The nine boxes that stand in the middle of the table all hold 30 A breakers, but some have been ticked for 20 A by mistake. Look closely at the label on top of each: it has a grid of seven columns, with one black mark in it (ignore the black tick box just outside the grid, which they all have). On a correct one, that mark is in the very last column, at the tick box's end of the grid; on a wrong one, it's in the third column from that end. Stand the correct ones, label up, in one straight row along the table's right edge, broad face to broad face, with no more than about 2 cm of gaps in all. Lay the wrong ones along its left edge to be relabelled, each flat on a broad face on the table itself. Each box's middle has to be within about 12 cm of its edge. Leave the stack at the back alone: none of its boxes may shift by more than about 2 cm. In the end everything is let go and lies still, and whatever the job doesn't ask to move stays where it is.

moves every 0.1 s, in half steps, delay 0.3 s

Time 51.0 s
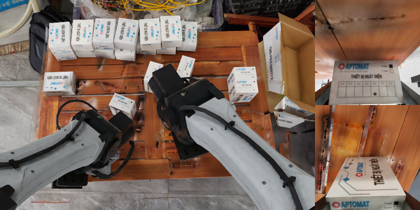C571 R521668281510600500530497405051 L444675267437578497504499400063

R508498506 L495480493
R511486507497492499490 L501460496504492492500
R512474509497486499490 L511446507517486483500
R515464514500478500490 L530442519529476473500
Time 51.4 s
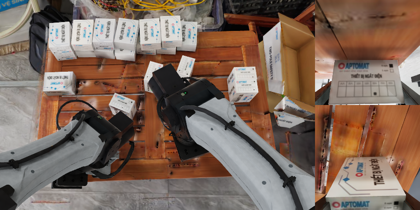C571 R521668281510600500530497405051 L443674266436577496504498400063

R512456523506472504490 L543446519534470469500
R516454528508466506490 L553458517534466465500
R521450529508464506490 L559464517534462465500
R523452530508464506490 L565470517533462463500
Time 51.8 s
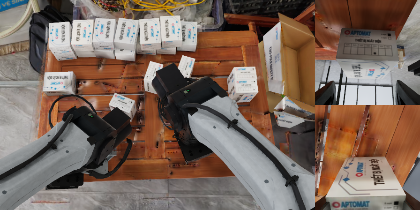C571 R524667280512599496538492408051 L445664268441581500509507401063

R525454529508462506490 L572474517533462463500
R527456529508462506490 L574476516533462463500
R527458529508462506490 L577478520533462461500
R528460531508460506490 L578480521535462460500
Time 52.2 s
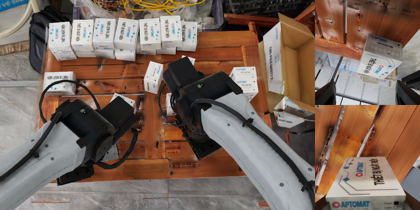C571 R528664282511599497550492414051 L452660271451587506525521405063

R529460528508460506490 L578480523537462459500
R529460528508460506490 L576480524537462459500
R529462528511460507490 L577478526535460460500
R529464528511460507490 L574476525535460460500
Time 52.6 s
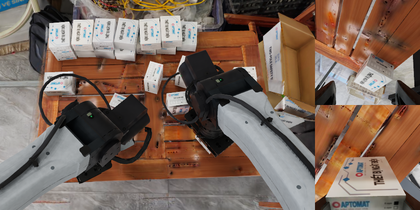C571 R533663283510599498564492423051 L462658274462591514542531415063

R528464526508460506490 L575474526535462460500
R528468524506460506490 L573476527535462462500
R528470526506460506490 L570474530536462464500
R527468529509460507490 L568474531535462466500
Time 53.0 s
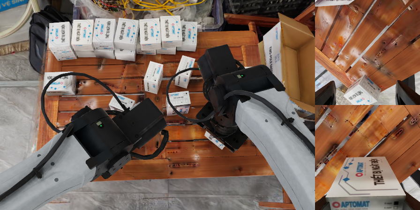C571 R539661285509600500576493435051 L473656278473593526561537430063

R525468529510460509490 L566476532535460468500
R524468532510460509490 L567476534535460468500
R523468534512460509490 L566476536537460468500
R522468537512460509490 L564474537537462466500
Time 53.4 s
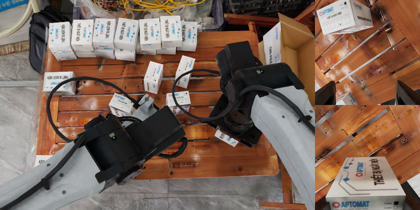C571 R545660286509600499586492449051 L484654281483591539576537447063

R522472537512460509490 L563472535537462468500
R522476539512460509490 L563472535537462468500
R523480541512460509490 L565472539539462467500
R519486542510460509490 L563474539539462467500
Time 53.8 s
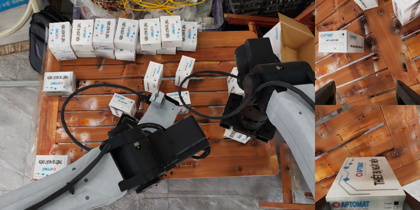C571 R550660288507600500593494464051 L494652285488585552589533467063

R518492545509458507490 L561476540539462467500
R513502544507458508490 L560482543539462465500
R509504543507462508490 L555486542537464468500
R503498537507470508490 L537486533529472475500
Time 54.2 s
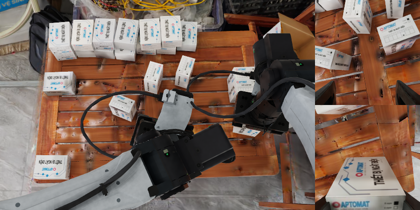C571 R555659291505600503598496481051 L505650289489576565596524488063

R497496535507476508490 L526492531524478479500
R496496536507482508490 L521496531521482482500
R496498537507486508490 L519502529516486486500
R497498535507488508490 L516506526513488489500
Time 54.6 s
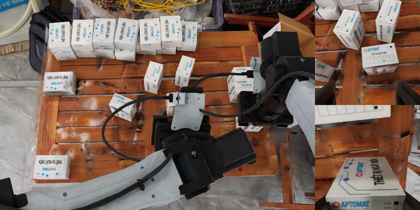C571 R558662293503600503600497497051 L513651294488566574599512505063

R496492531509492507490 L512498521511492490500
R496490531509494507490 L507498519508494493500
R495492529509496507490 L502500518507496495500
R495494529506496506490 L500508519505496496500
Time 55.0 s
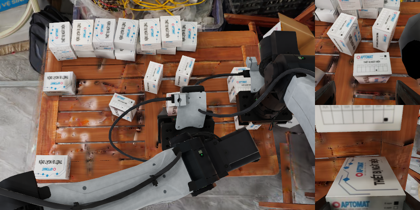C571 R558664295503600502600497504051 L515653297487562578599506512063

R495496527506498506490 L498514518
R495494527506498506490 L495516515
R495490527506498506490 L489514512
R496488525506498506490 L487512511
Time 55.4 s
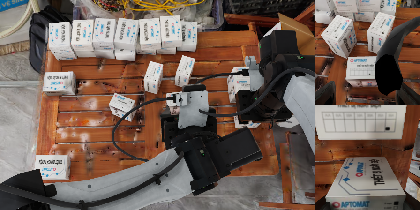C571 R558665296502600503600497505051 L517653298489560579599502513063

R496488525506498506490 L485510512
R496486525508498506490 L485510512
R496486525509500507490 L485512512
R496486525508500506490 L484510510
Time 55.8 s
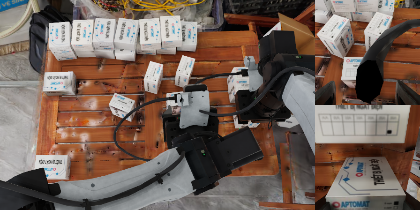C571 R558666296502600503600498505051 L518654299489560579599500513063

R495486523506498506490 L484510510
R495486523506498506490 L484510510
R495486523506498506490 L484510510
R495486523506500506490 L485510512
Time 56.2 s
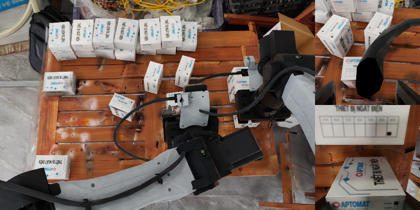C571 R558666297502600503600497505051 L518654299489560580599500513063

R495486523506500506490 L489508510
R495490517506500506490 L494504506
R496492514504500505490 L495504504
R496492514504500505490 L495504504
R498492513504500505490 L497504503
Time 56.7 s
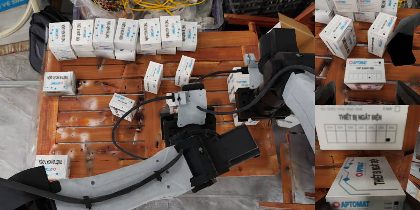C571 R558665298502600504600498505051 L517655299488560579599501514063

R496492514504500505490 L497504503
R498492513504500505490 L497504503
R496492514504500505490 L497502503
R496492514504500505490 L497502503
R498492513504500505490 L497502503
R498492513504500505490 L497502503
R498492513504500505490 L497502503
R496492514504500505490 L497502503
R496492514504500505490
R498492511
R497494510
R499494509
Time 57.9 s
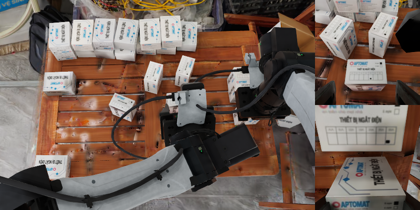C571 R557665298501600505600499505051 L516655300488559579599502514063

R499494509
R499494509
R499494509
R499494509
R499494509
R498496507
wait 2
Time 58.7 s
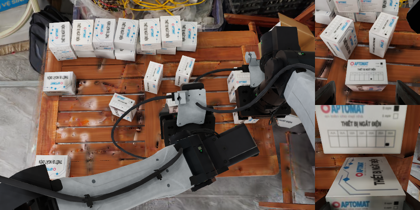C571 R557665299500600505600499505051 L516655300487559579599502514063

hold
hold
hold
R499502509
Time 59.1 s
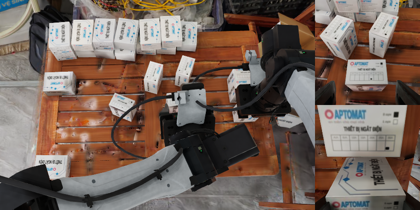C571 R557664299499600506600500505051 L516655300487559579599502514063

R498504518
R497506522
R495508523
R495508521 L496518508499502503514
R493508522 L495538515497502503514
R495508521502502499490 L490552519494502506507
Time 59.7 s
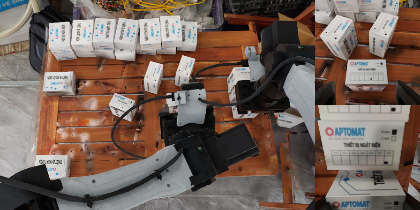C571 R557665302499600506600500505051 L516655300487559579599502514063

R495510521 L491558518494504506500
R493512517 L496552514493504505500
R493512515 L499546509492504503500
R493510511 L502536506494504502500
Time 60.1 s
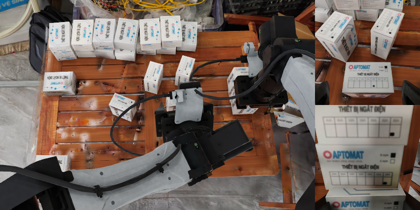C571 R557667305499600505600500505051 L515661303487559580599502515077

R493510509 L503528503494504500500
R493508509503502501521 L504518499494504500460
R493508509503502501521 L504510499494504500460
R492508507502502499518 L505506496495504498460
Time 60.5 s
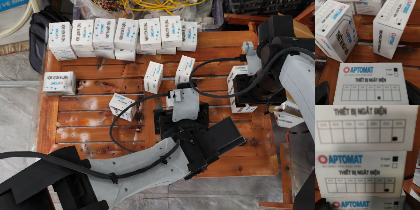C571 R557668307499600505600500505051 L514667306486559580599504515077

R494506500 L505506496495504498460
R494506500 L505506496495502498460
R494506500 L505508496495502498460
R494496500 L505490496495502498490
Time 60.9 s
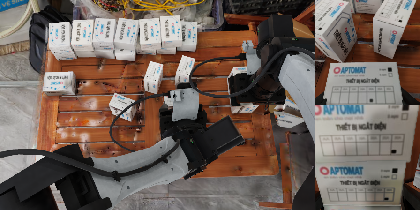C571 R557668308499600507600501505071 L514668306486559580599505514051

R494488500 L505472496495502498490
R494472500500496500500 L505444496490496491490
R493462498503490501500 L508416497485492482490
R489454500505482502500 L518392502485482465490
R487448500506474504500 L531372508486476450490
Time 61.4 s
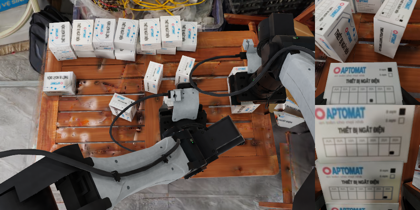C571 R557667308499600507600501505071 L513668305484560578599508514051

R482442504510470503500 L528368507488472443490
R477438506512468504500 L520372503486470443490
R470440506512468504507 L502382499484468444490
R463442504512468504507 L493386498483468445490
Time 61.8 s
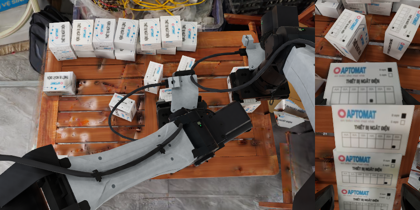C571 R556662308497600505599502513071 L511658305479569569597508521051

R453448506512466504500 L471402495483468445490
R449452505510466505500 L458412494483470445490
R445456507510466505500 L445434490482470449490
R445462507510466505500 L440450487481472452490
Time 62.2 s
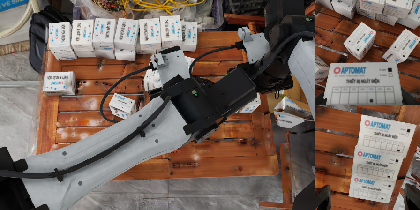C571 R554656310494600508596504527077 L508645306481579558593495537051

R443472505508468506500 L436472482478474455490
R442478504508468506500 L430490476474476456490
R439484502506468504500 L431496473474476456490
R439490502504466505500 L435494472474476456490
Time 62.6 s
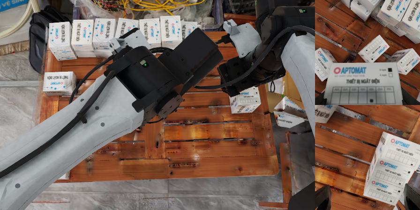C571 R547651312490599511591504542077 L497637308489587549582481553051

R440494504504466505500 L440492475476478456490
R442502504502468506500 L441492476476478456490
R442504504501468504500 L443494476476480457490
R440504504501468504500 L445492475478482457490
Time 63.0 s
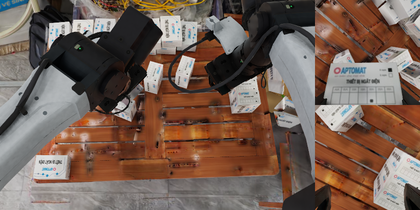C571 R539647314486598514583504555077 L481639307496593535568477569051

R438502505501466504500 L447490476478484457490
R439502502502466506500 L450488477480484456490
R439504502502468506500 L451488481482484455490
R439504502502468506500 L453490481482486455490
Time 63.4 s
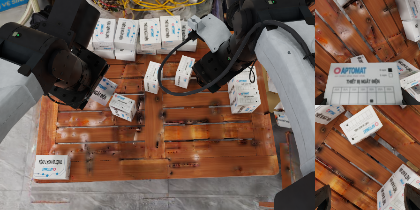C571 R532647316482597514574504567077 L466642306506597523551477583051

R439506502501468504500 L454496484482486455490
R439506502501466504500 L458502489482486455490
R441510500501466504500 L462514494485484457490
R441510500502466506500 L464518500487484456490
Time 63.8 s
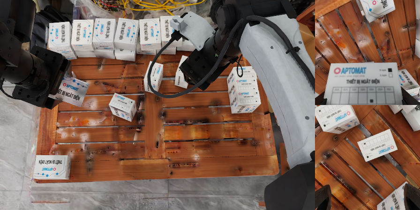C571 R524647318478597513563504578077 L451643304519597514533481592051

R442512499501468504500 L477524502487484458490
R447514500501472504500 L490528501489486462490
R454514497501476504500 L501522502492490467490
R466512495499482503500 L511508502497494473490
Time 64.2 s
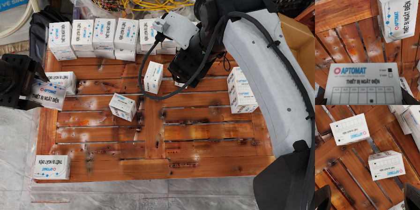C571 R517647320474596512550503586077 L439649303533594505517488598051

R471510497501486504500 L514506504500494477490
R471510497501486502500 L517506505500492477490
R471512495501486502500 L515508505498492477490
R470514494499488503500 L515506507499492479490
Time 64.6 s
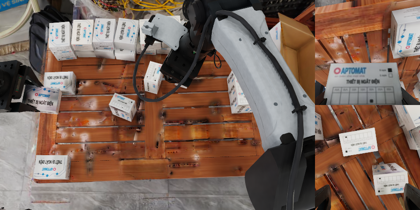C571 R512648320472596510542503591077 L436655302543590501510494599051

R473514495499488503500 L515502507502492480490
R473512497499490503500 L515502507502492482490
R473512497499490503500 L513502508500492483490
R473510497501490502500 L513502508500492483490
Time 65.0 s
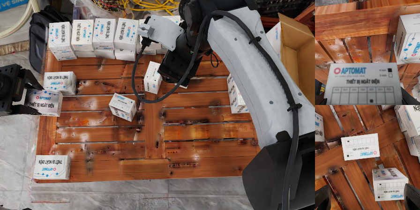C571 R511649321471595510537502593077 L435659301547588499506498600051

R475508496501490502500 L515496507501492485490
R479508495501492502500 L516490509504494486490
R481508494499494503500 L518486509504494486490
R483508493 L516486509504496488490
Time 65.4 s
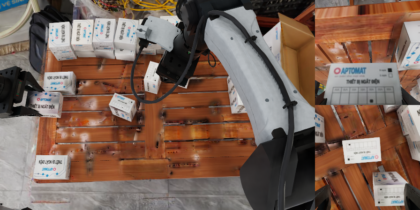C571 R509650321471595509535502594077 L435662301550587498504500600051

R483508493 L516486509504496488490
R483508493 L516486509504496488490
R483508493 L516486509504496488490
R483508493 L515486512504496488490
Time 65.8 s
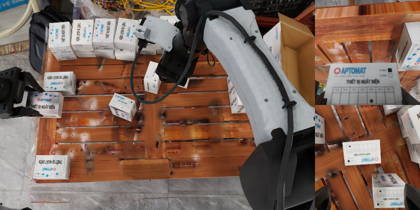C571 R509650321470595509533501594077 L435662301551586498503500600051

R485508493 L515486512504496488490
R485508493 L515486512505496490490
R485508493 L515484512507496489490
R485508493 L515484512507496489490
R485508493 L516482509505496490490
R485508495 L516482509505496490490
R490508495 L515484512507496489490
R495506498 L515484512507496489490
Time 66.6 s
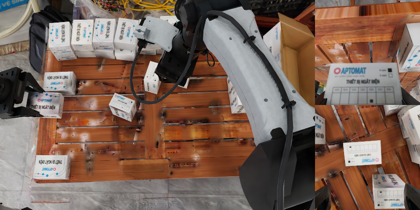C571 R508650321470595509533502594077 L435662301551586498503500600051

L514482510505496490490
L516482509505496490490
L515484512507496489490
L515484512507496489490
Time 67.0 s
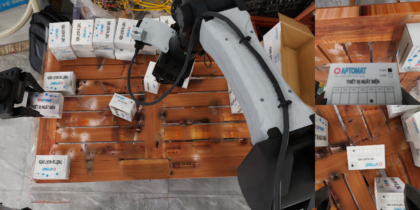C571 R507651321469595508532502595077 L435662301551586498503500600051

L514482510505496490490
R490528497497498499500 L523498511502490482490
R480554497496496499500 L528514513500486477490
R475580490491496499500 L533530510497484473490
R478594485487498498500 L534534507494482472490
R485586486489500498500 L531534508496484476490
R489572487490502497500 L527532510496484478490
R493554487493504498500 L522524509498488482490
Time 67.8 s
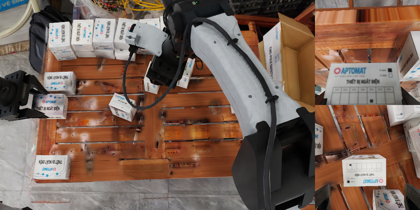C571 R503658322468594509529501596077 L436668302555584499501501600051

R496542489493504498500 L520516508498490484490
R502528489493504498460 L518500509501490485514
R504520488492504496460 L517496507500492487514
R506516487493504498460 L517496505500494487512
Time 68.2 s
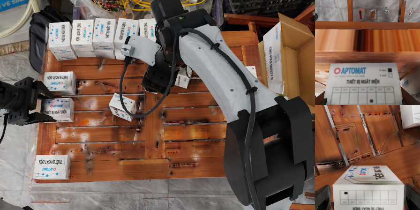C571 R500668322468594507527502596077 L438676302558581499497503600051

R506514487493504498460 L515490507500494487500
R506514487493504498460 L515488507500494489500
R506514487492504496460 L515488507500494489500
R506500487493504498490 L513480508500494489500
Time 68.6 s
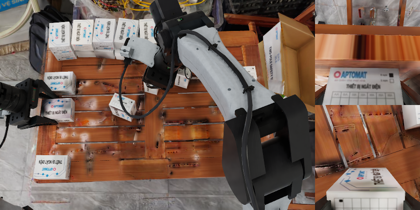C571 R499669322468594507527502596051 L438677302560580500496503600063

R506486487493504498490 L513472508500494489500
R505462490493510498490 L514460510509502495500
R502438495497516499490 L513448512517508500500
R498418507504524501490 L512436515528518507500
R501408508504528501490 L510428516537526515500
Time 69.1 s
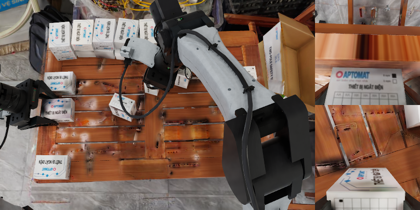C571 R500669321469595504527505596051 L438677301560580499496504600063

R505396507506532500490 L513430512540532518500
R506386511511534500490 L520436508539536520500
R512384504511534500490 L524442502539538520500
R517380500513534500490 L527446499537538521500
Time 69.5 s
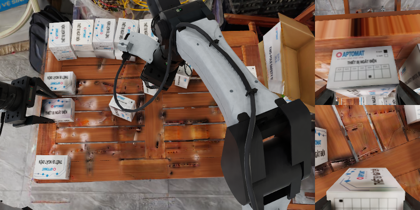C571 R499662320470596502535509593051 L438671302556583503503494600063

R529382492513534502490 L529448498537538521513
R538386487515534501490 L531450498537538521513
R551400476513534500490 L534452494537536521507
R564416471513536500490 L536454494537536521500
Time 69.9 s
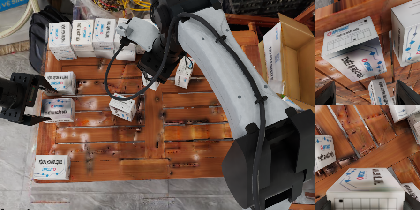C571 R500650319473596506549508587051 L440663302545589509525477594070

R575442459508536499490 L538458493536536519500
R585462457506538498490 L540460492536538519500
R585476459505538496490 L541464490535538520500
R583482460505538496490 L543464489535538522500
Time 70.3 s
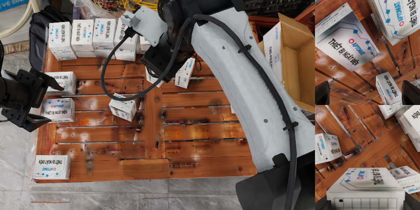C571 R505639315473595514559505580051 L444658301536591518544466583076

R583486458506536498490 L543466489537536521500
R583488458506536498490 L543468489537536521500
R582490456506536498490 L542470487535536522500
R580490457505536496490 L542474487533536522500
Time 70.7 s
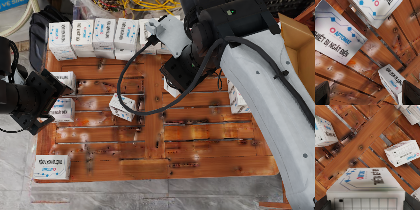C571 R514639309476595517569505572051 L449655300530592527561460569076

R580492455505536496490 L542474487533536522500
R580492457505536496490 L541476485533536522500
R582494456506536498490 L541476485535536522500
R580496457508536497490 L541476485535536522500
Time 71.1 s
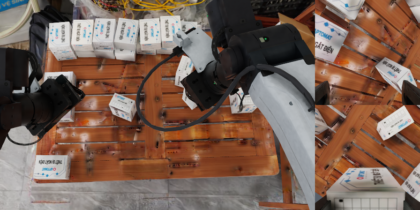C571 R525640302479596520579504562051 L455653298525589538577458549076

R580498455505534496490 L541478485533536522500
R577500454505534496490 L540478488534534524500
R578504456505534496490 L540480488534534524500
R578508457505534496490 L540480488534534524500
